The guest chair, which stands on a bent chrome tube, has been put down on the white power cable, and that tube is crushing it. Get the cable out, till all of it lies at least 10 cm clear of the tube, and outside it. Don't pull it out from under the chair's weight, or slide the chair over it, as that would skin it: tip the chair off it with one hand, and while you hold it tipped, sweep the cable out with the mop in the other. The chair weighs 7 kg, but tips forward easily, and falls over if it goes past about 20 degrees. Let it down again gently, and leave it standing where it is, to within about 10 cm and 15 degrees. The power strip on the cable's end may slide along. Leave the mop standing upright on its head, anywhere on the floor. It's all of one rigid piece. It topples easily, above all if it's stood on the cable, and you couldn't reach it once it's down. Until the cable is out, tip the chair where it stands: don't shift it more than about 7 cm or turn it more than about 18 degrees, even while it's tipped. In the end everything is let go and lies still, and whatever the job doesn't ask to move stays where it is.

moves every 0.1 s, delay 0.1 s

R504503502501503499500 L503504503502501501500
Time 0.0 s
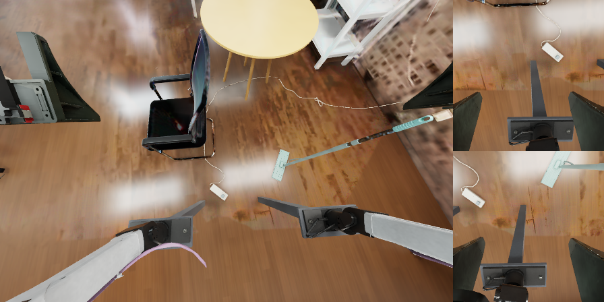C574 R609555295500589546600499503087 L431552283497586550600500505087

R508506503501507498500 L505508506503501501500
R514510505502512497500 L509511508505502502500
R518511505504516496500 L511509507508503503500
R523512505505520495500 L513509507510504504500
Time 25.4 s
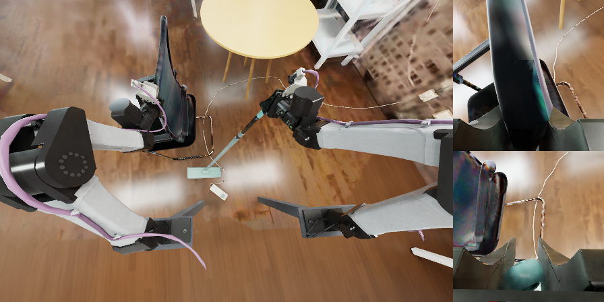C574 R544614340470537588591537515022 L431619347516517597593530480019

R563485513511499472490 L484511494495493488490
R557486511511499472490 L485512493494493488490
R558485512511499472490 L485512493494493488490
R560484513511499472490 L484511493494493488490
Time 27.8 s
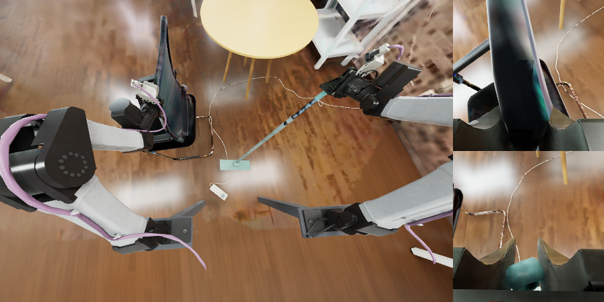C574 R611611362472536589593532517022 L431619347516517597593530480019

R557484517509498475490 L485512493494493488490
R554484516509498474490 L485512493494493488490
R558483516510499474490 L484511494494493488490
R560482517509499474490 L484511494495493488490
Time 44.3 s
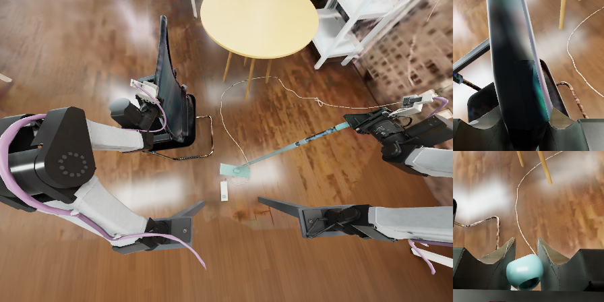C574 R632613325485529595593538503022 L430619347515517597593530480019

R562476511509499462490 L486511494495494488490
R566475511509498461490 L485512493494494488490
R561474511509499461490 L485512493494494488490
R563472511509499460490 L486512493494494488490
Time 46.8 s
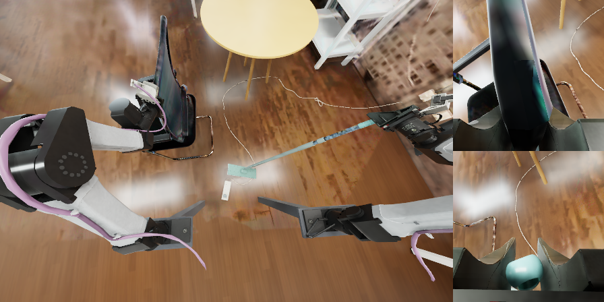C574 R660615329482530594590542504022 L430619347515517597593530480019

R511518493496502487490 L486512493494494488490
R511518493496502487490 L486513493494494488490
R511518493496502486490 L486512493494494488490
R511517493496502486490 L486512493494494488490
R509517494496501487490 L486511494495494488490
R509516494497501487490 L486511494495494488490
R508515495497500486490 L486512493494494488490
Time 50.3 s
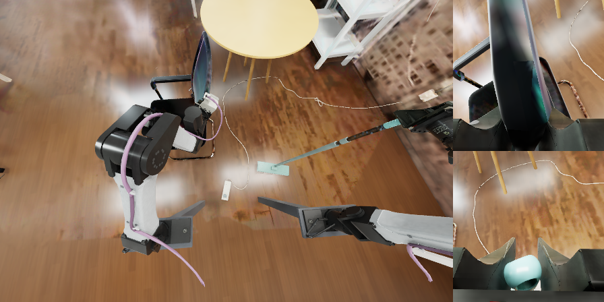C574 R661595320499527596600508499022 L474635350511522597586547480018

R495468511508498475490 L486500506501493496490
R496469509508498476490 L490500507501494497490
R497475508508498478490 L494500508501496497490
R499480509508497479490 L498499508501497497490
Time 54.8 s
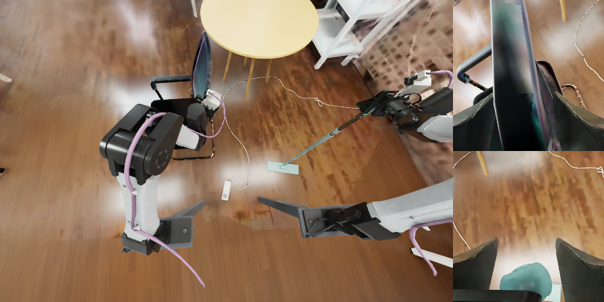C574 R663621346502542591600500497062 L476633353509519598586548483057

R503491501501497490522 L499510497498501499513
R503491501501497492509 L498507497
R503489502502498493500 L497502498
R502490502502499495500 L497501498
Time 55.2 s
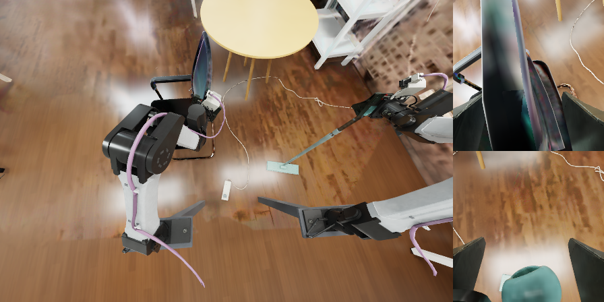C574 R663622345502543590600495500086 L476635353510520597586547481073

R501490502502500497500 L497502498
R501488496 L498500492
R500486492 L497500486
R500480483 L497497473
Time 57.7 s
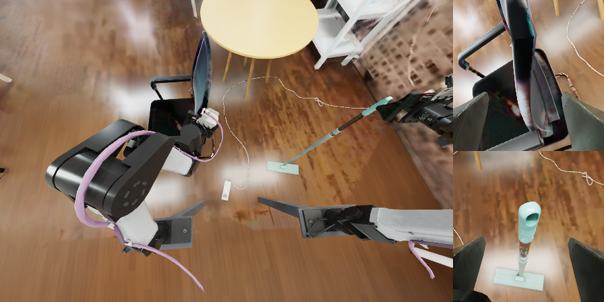C574 R662601328504541591600490500086 L475626328511521597586546481073

hold
hold
hold
hold
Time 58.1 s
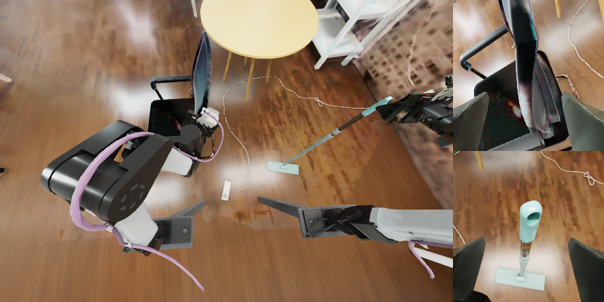C574 R662601328503541591600491501086 L475625328510520597587546482073

hold
hold
hold
hold
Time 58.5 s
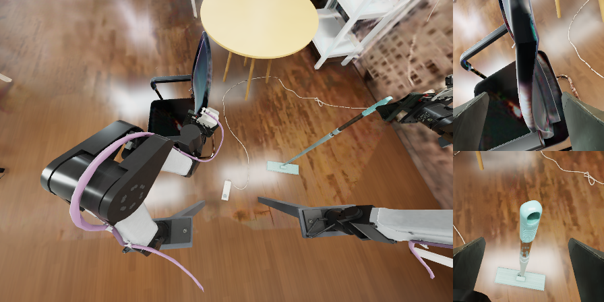C574 R662601328503541591600491501086 L475625328510520598587547482073

hold
hold
hold
hold
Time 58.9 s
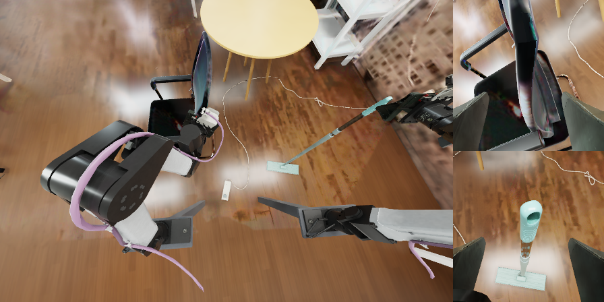C574 R662601328503541591600492501086 L475625328510520597587547482073

hold
hold
hold
hold
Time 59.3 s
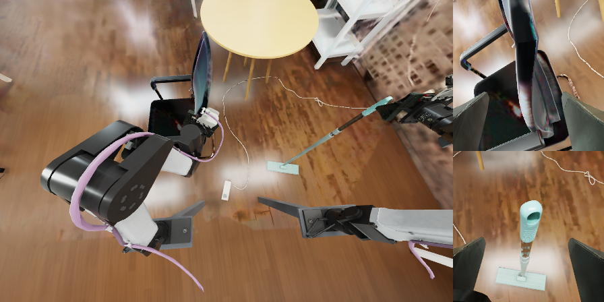C574 R662601328503541591600492501086 L475625328510520597587547482073

done
